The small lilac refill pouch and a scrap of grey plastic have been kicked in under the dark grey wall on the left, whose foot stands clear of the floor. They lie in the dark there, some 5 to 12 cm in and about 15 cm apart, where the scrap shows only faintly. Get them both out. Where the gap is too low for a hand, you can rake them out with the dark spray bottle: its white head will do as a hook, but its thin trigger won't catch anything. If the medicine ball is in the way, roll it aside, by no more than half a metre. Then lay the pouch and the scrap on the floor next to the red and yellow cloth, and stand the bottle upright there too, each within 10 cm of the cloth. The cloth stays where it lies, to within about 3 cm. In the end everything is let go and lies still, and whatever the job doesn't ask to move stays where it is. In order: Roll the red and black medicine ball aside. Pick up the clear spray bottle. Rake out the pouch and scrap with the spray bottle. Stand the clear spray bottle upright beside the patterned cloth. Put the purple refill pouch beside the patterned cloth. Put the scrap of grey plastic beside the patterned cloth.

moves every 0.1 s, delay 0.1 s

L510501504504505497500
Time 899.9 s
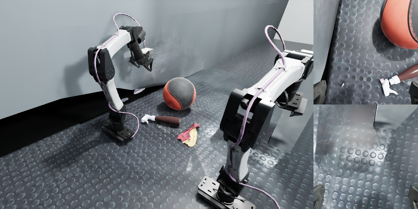C533 R620599393526589536579501439090 L486600507531589534577498436090

L521503507507510494500
L538513507511520489500
L553518506515529485500
L562524503517535482500
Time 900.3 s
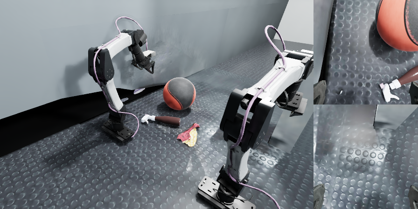C533 R620599393526589536579501439090 L491606508536587533571497430090

L567524503519537481500
L562523503517534482500
L556520502515531483500
L541513502511522487500
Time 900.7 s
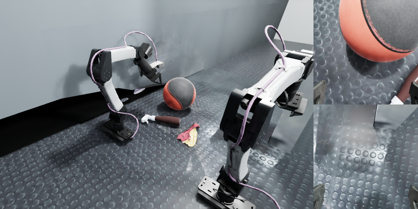C533 R620599393526589536579501439090 L507620506556579524545496411090

L529511500507516491500
L519501500505510493500
L513496501504507494500
L510495500503505496500
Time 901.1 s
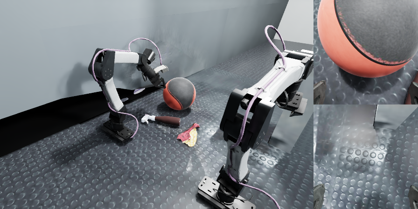C533 R620599393526589536579501439090 L514625506564574520532498405090

L507497499502504497500
L506498498501503497500
L506498498501503497500
L505499498500503498500
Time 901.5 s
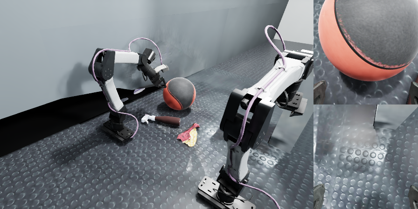C533 R620599393526589536579501439090 L515625506565573520531499405090

L504499499
L502499500
hold
L500498500
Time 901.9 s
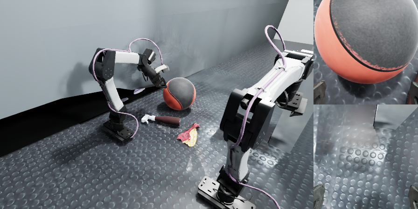C533 R620599393526589536579501439090 L516625506567572519528498404090

L500498501
L500498501
L500498501
L500498501
L500498501
L500498501
L500498501
L504499503501499499500
L507501506502499499500
L514508508
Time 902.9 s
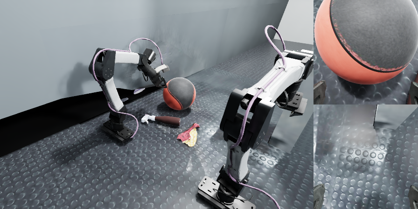C533 R620599393526589536579501439090 L516625506567571519528499404090

L519515510
L520517510500497500500
L518515509500496501500
L518508509500496501500
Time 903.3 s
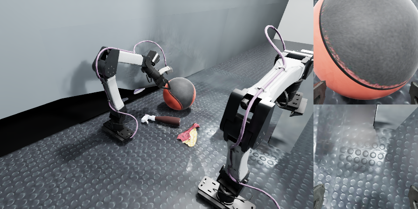C533 R620599393526589536579501439090 L522628507568571517526499403090

L520501510500496501500
L526496511499496501500
L530496510499497501500
L534496510498497501500
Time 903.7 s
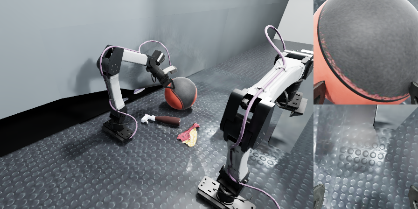C533 R620599393526589536579501439090 L530627510568571519527500404090

L535497511498496501500
L536499513497496502500
L537502513497496503500
L537503513497495504500
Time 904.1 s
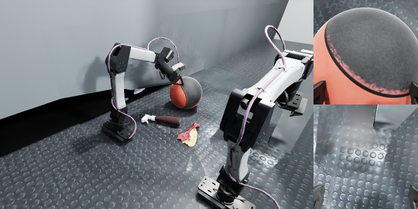C533 R620599393526589536579501439090 L544623514569570518526500403090

L537504512497495504500
L536504512497496504500
L535505514498495504500
R494502504499497499500 L531507515498495504500
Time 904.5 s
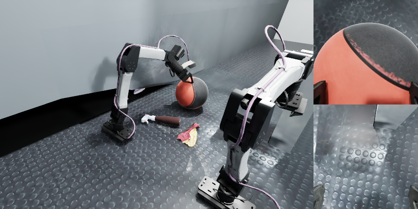C533 R620599393526589536579501439090 L561621517570570516524498403090

R487505509499493499500 L530508515499495504500
R470511520497484497500 L526511513498495505500
R457513529497477495500 L523512512498495505500
R447514536497471492500 L518513509498496505500
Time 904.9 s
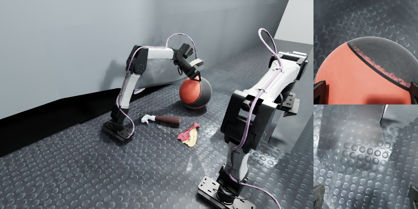C533 R614603397522591536586500448090 L572620521570569518525499403090

R446514538497469491500 L514514508498496505500
R447515539497469490500 L511514508498496504500
R448516541497470490500 L511512507499497504500
R448517542497470490500 L507510504499497503500
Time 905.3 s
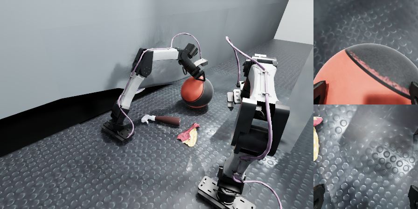C533 R593608408513592538598493484090 L578621523569570518526499403090

R448520544497469491500 L503508503499497502500
R447521545497469491500 L500501502499497500500
R446520545497468491500 L501493503500497497500
R444518546497467491500 L499476503501496493500
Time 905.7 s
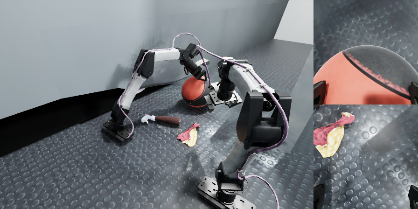C533 R574616421506594535597486520090 L580621523570570518526499403090

R443514547499466492500 L496459503502494488500
R442511549500466492500 L476447495502490485500
R441512547500465493500 L457437487501487483500
R440513547499464493500 L442434480501485483500
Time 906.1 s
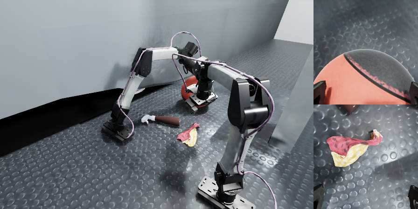C533 R554624434501596529582482554090 L577616521573566520530496405090

R439515545498464493500 L438433482501483483500
R439516543497463493500 L435443485500481484500
R439517538495463493500 L433453486498480486500
R449522530494468493500 L433459486497481488500
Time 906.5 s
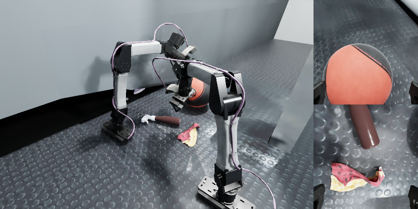C533 R535629451498596528556478580090 L557596511579554529540491409090

R458527522494472494500 L433460485497481488500
R475531510494481496500 L438464486498482489500
R485532505495487498500 L442471486497484491500
R492525501496492499500 L457483492497487495500
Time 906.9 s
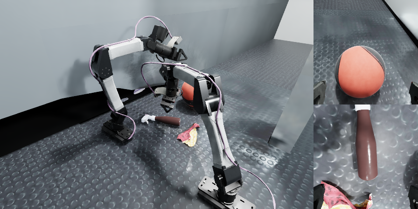C533 R523637460498597523534479592090 L538580504581542540550484415090

R493520502498495500500 L469493498497490497500
R493516501498496501500 L482505503497492500500
R494513500498497501500 L489512506497494502500
R494511499498498501500 L492512506497495502500
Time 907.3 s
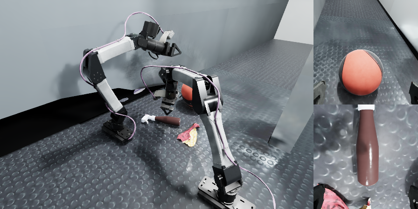C533 R522641461498597523530479593090 L530573501581537545554480418090

R495510498497498501500 L493509506498495502500
R495510497497498501500 L493508506498495501500
R495510497497498501500 L493508506499495501500
R496508497497498501500 L494507505499496501500
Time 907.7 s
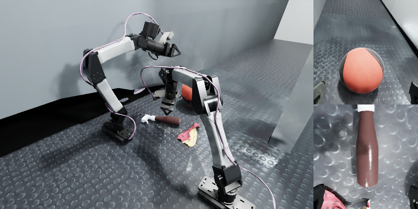C533 R522642461497597523530479593090 L529575501580539546556480420090

R497506498 L496502503
R498503498 L498498501
L499497500
L500498500
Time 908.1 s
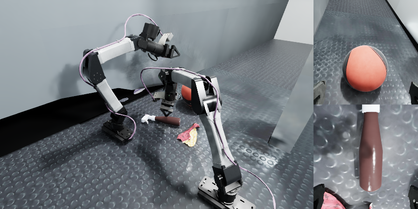C533 R521644461496598521529481594090 L528576502578540548558480421090

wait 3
R499504504501500500500
R498508509502500500500
R497523515503499500495
R497537520502499500495
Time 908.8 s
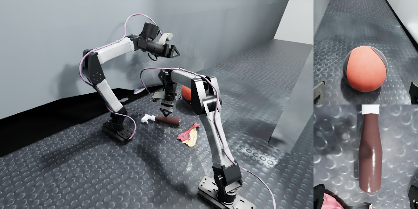C533 R520645462495598522528481594088 L528576502578539548558480421090

R499544520501499500495
R500542520
R501532517
R501524516503501501500
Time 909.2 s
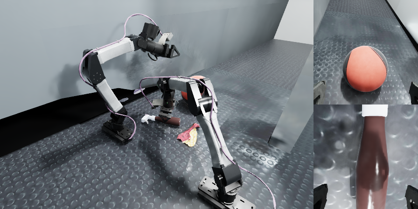C533 R519658465496598519526482595083 L528576502578539548558480421090

R502520515503501501500
R503520513
R504519510
R505516507500501500500
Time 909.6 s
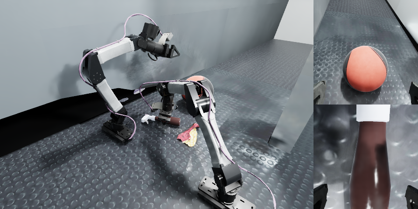C533 R518665467496598521526481595083 L528576502578539548558480421090

R505514507
R505513506
R505512506501502500460
R505511505501502500460
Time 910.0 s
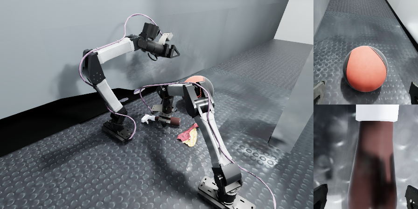C533 R519669468496598520526482595064 L528576502578539548558480421090

R505508505501502500460
R505509500499502500460
R505509500499502500460
R505509500499502500460
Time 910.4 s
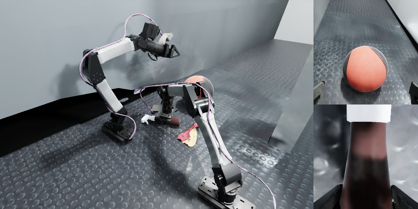C533 R518669469496597522526480595050 L528576502578539548558480421090

R505509500
R505509500
R505498499
R505487499
R506467498497503504490
R506446497495505509490
R505437502492511520490
R504437507491515529490
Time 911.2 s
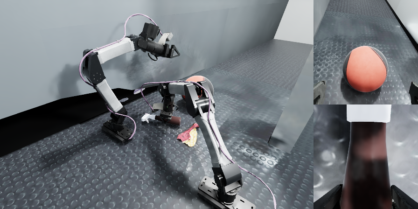C533 R519664468492598517528486595050 L528576502578539548558480421090

R503447505487518536490
R501458501484519541490
R495463501482520544490
R490464502482519546490
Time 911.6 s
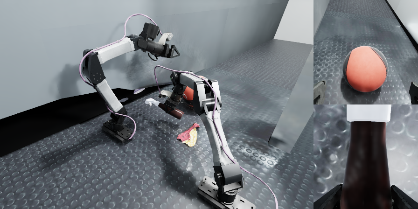C533 R523651472464592512547507588050 L528576502578539548558480421090

R487460504482519548490 L499503493500498498500
R487459507483519549490 L498507486500496496500
R489458509484519549490 L496519470499491492500
R490450512487519549490 L495526456498487488500
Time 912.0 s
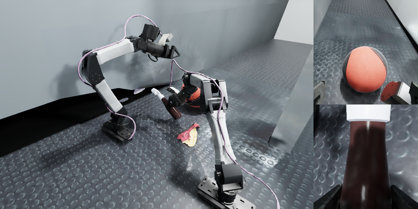C533 R523648472431572507555546570050 L528578500578538549559479422090

R496434517491519548490 L492529451497482485500
R500416522497519547490 L489526456497477482500
R509404527501517544490 L487525463497473481495
R515401527503515541490 L485526467497470480495
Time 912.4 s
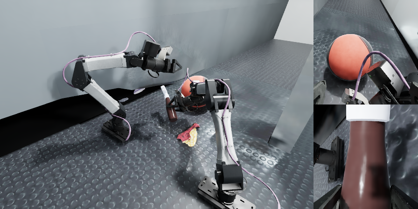C533 R523647473411543516545579541050 L528589478579531553561471426089

R520404526504513537490 L483525469497468480500
R522408522504511533490 L482525469497468480500
R525407519503512533490 L484522480497470482500
R529402518503513534490 L485520490499474484500
